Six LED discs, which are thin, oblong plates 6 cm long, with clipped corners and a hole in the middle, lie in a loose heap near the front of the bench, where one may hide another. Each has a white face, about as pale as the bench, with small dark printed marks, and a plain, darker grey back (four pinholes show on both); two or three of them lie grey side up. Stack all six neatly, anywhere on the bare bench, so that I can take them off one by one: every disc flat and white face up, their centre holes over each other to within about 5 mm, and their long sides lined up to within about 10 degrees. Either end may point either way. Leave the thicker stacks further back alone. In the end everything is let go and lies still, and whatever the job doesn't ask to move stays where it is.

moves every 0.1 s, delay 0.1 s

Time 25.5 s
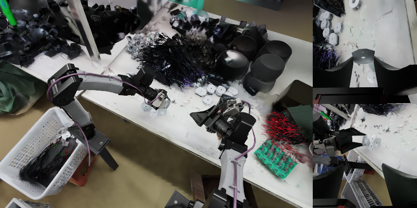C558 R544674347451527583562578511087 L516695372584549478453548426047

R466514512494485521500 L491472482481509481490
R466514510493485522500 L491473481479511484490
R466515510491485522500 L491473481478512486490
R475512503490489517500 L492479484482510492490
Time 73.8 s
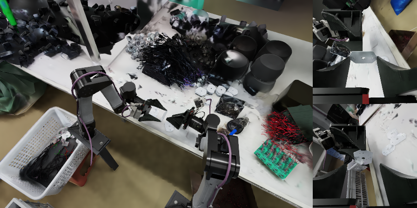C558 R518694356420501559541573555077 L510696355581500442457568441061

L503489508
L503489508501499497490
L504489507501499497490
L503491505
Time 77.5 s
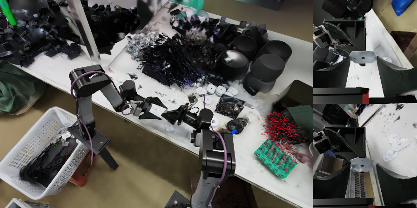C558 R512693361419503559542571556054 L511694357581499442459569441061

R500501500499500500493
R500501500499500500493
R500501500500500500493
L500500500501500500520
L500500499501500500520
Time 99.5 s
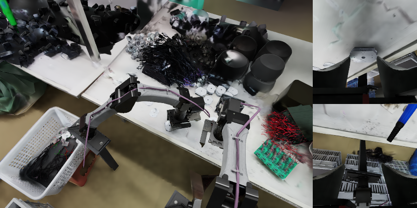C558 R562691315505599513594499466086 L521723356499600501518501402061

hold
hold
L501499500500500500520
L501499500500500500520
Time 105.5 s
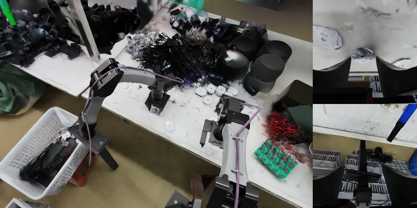C558 R562691315505599513594499466086 L499725379502600502591499458058

L497506500
L498503500
L499503500
L500503500499500501479
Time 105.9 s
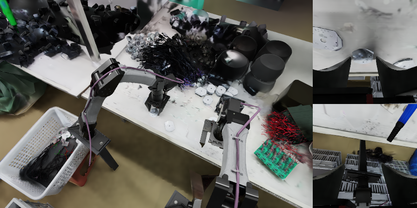C558 R562691315505599513594499466086 L499725379501600501590499457058

L500503500499500501479
L501503500499500501488
L502503500500500500493
L506495502500500500493
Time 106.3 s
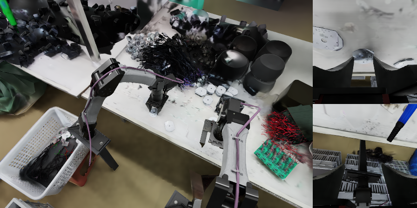C558 R562691315505599513594499466086 L499725379500600501590500457044

L509486504500500500493
L511474505500494499490
L512463505501488498490
L520461493502481497490
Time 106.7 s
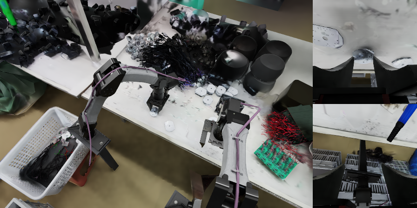C558 R562691315505599513594499466086 L499722379497600499591502458044

L527462482502476496490
L533468472502474496490
L537472464502474496490
L529479472502480496490
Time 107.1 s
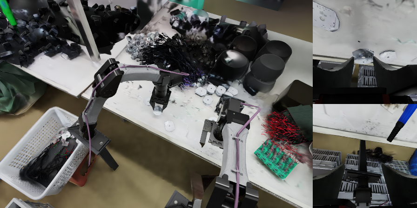C558 R562691315505599513594499466086 L505714375497600499597503477044

L525486475502479497490
L521491477501479499490
L520492480501481499490
L519496481501482499490
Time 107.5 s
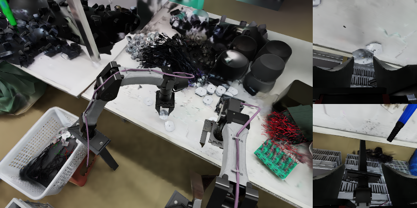C558 R562691315505599513594499466086 L512711367498600499600502495044

L516499484501483499490
L514500485501484499490
L513499487501486499490
L510497490501490498490
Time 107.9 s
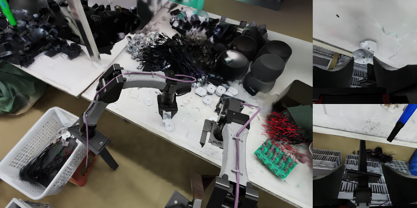C558 R562691315505599513594499466086 L515712363497600499599503510044

L509499492501493498490
L507500492501496498490
L506503492501498498490
L505506491
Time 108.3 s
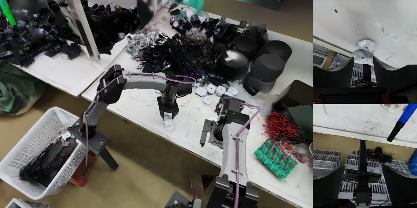C558 R562691315505599513594499466086 L517713362497600499599503517044

L502506491
L500505492
L499503492
L500501493
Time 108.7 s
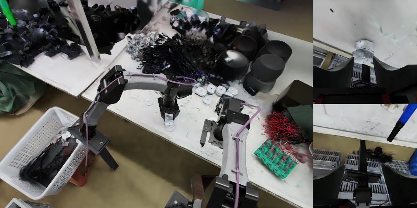C558 R562691315505599513594499466086 L517714361498600499599502517044

L500501493
L500500493
L500500494
L500498497
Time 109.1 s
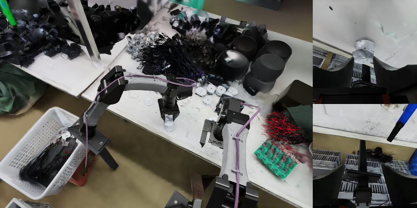C558 R562691315505599513594499466086 L517715360497600499599503517044

L501497500
L501497501
L501497501
L500497501
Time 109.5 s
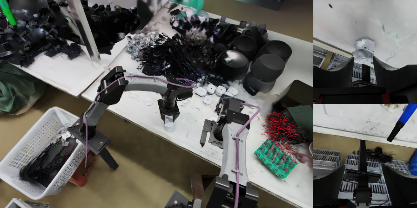C558 R562691315505599513594499466086 L517715359497600499598503518044

L500497501
L500497501
L501496501
L501497501
L501497501
L501497501
L501497501
L501497501
L501497501
L500497501
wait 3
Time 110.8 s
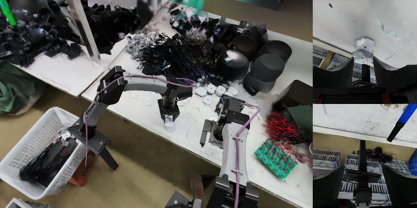C558 R562691315505599513594499466086 L517714359498600499598502518044

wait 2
L502507498
L503513496
L503517494
L499519492
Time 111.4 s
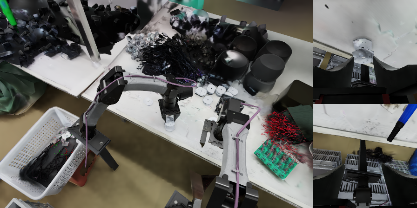C558 R562691315505599513594499466086 L519715360500600500598500517044

L498520493499500504490
L497519495499499504490
L497521496499499504490
L496524496499499504490
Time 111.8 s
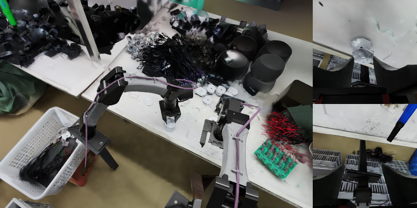C558 R562691315505599513594499466086 L520716359502600500599498517044

L495525496499499505490
L494525496499499505490
L495523496499500505490
L494521496499500506490
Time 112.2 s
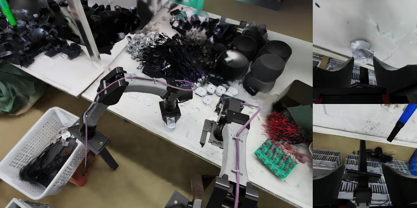C558 R562691315505599513594499466086 L520718359503600501598497517044

L494520496499500506490
L495520496499500506490
L494519497498500506490
L495519497498500505490
L496515497499499504490
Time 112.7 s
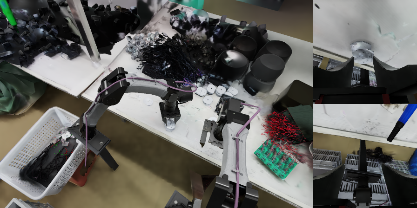C558 R562691315505599513594499466086 L519720358501600501599499517044

L497507498
L499503498
L499503499
L499502500
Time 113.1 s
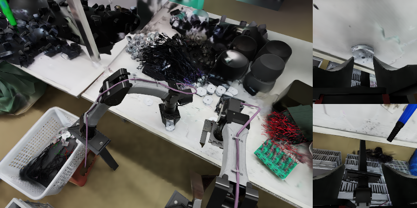C558 R562691315505599513594499466086 L519722358498600500598502518044

L499502500
hold
hold
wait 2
L500500500500500500520
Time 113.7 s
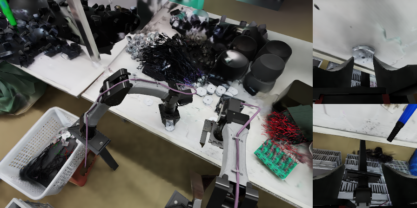C558 R562691315505599513594499466086 L519723358498600500598502518044

L500500500500500500520
L500500500500500500514
hold
hold
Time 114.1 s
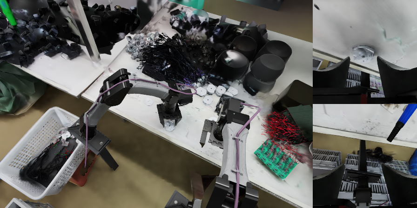C558 R562691315505599513594499466086 L518723358498600500598502518063

hold
L505491500
L510483501
L514470502500494499500
L516460502501489497500
L503466513501485496500
L491475524501484495500
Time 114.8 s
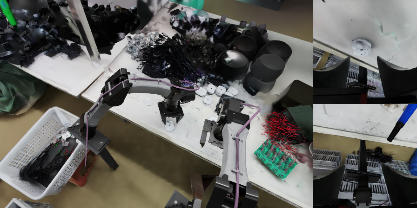C558 R562691315505599512594499466086 L520717358495600499597505523063

L479478531501484496500
L484476529501487495500
L485477531501488494500
L481481531501488494500
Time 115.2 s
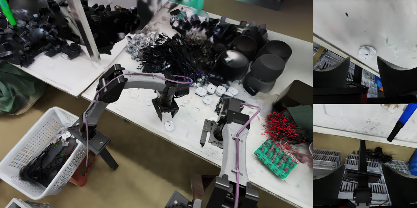C558 R562691315505599512594499466086 L514716364494600498593507537063

L474483536501486495500
L482482529501489495500
L483483528501489494500
L481486529502488494500
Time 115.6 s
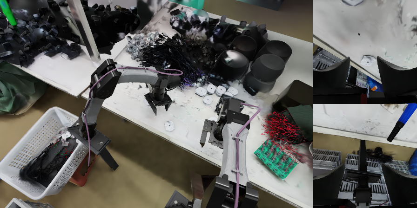C558 R562691315505599512594499466086 L506715373494600498588506548063

L475487534501486495500
L473487537501484495500
L475488535501483495500
L479488529501485495500
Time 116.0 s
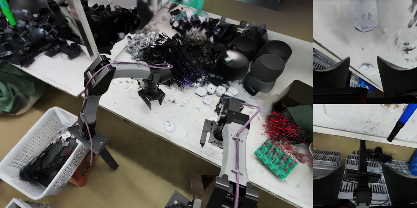C558 R562691315505599512594499466086 L497716383495600497580505560063

L484491524501487495500
L488492520502488495500
L490493517501489495500
L492492516501490495500
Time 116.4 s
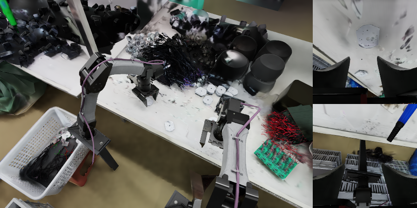C558 R562691315505599512594499466086 L491719390496600497571505570063

L494490514502492495500
L496488512502493495500
L498489509502495495500
L499491509502497495500
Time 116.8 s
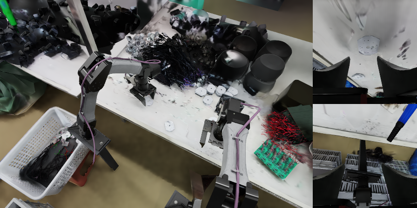C558 R562691315505599512594499466086 L489721393496600497566505575063

L499492508502498495500
L499494507501498495500
L499492506501498496500
L499490505501499496500
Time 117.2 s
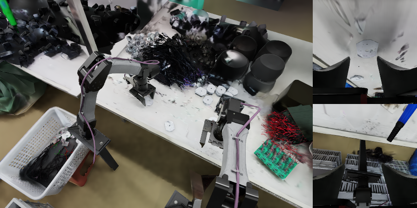C558 R562691315505599512594499466086 L488722394497600497565504576063

L500489505501499496500
L500489505501499496500
L501488506501499496500
L501488506501499496500
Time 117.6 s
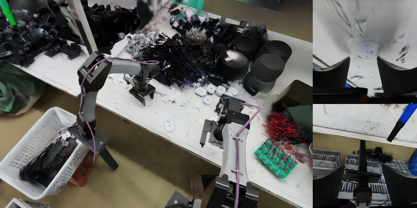C558 R562691315505599512594499466086 L488723394497600497565504576063

L501489505501499496500
L502491503501500497500
L501495501
hold
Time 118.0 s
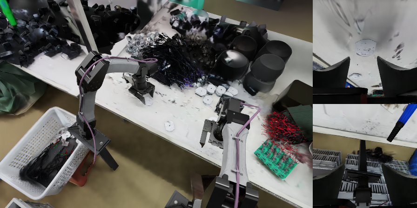C558 R562691315505599512594499466086 L488720395500600498563501577063

hold
hold
L499504503
L497508505501500501500
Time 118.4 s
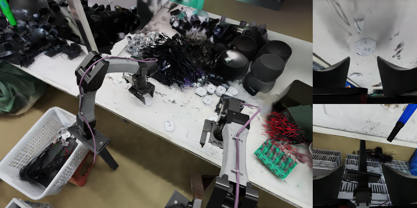C558 R562691315505599512594499466086 L488720395501600498564501577063

L496510506
L495511503
L495513500500501503500
L496516499500501503500
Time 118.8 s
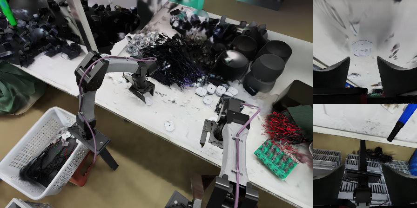C558 R562691315505599512594499466086 L488720397503600500564498577063

L496518499499501504500
L496519498499500504500
L496520498499500504500
L494519497498500505500
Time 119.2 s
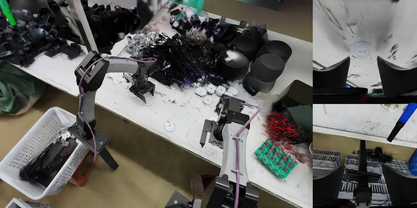C558 R562691315505599512594499466086 L489721398504600501564496577063

L494518496498500505500
L494516497498500505500
L494516497498500505500
L494515497498500505500
L494515497498500505500
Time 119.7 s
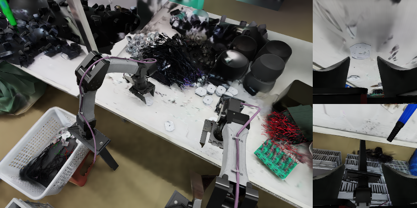C558 R562691315505599512594499466086 L489723398504600501564497577063

L495512498499500504500
L497507499
L498503499
L499502500
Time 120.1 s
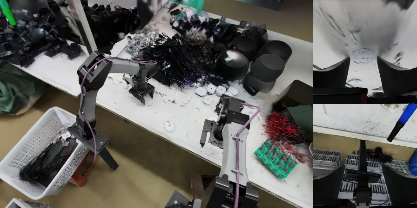C558 R562691315505599512594499466086 L488725397501600499564500577063

hold
L500502500500500501475
L500502500500500501475
L501502501501500501486
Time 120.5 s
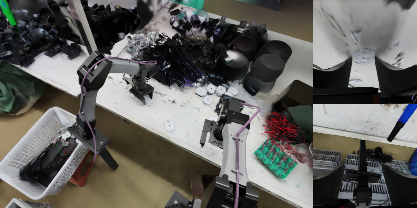C558 R562691315505599512594499466086 L487725397501600499564500577049

L501502501500500501493
L504493504500500501493
L508484507500500501493
L510472509501506500490
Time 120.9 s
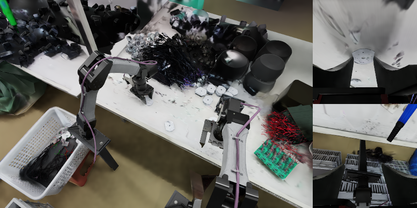C558 R562691315505599512594499466086 L488725398500600499564501577045

L511461508502512498490
L518462495502515496490
L524468481502517496490
L529471469501517497490
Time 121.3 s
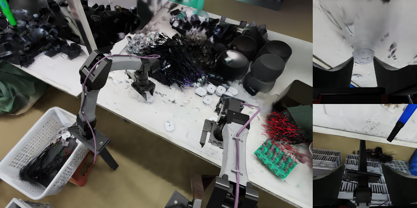C558 R562691315505599512594499466086 L489719398497600499570503571045

L525474476501513496490
L525476478501511495490
L525478473501512496490
L529478467501514496490
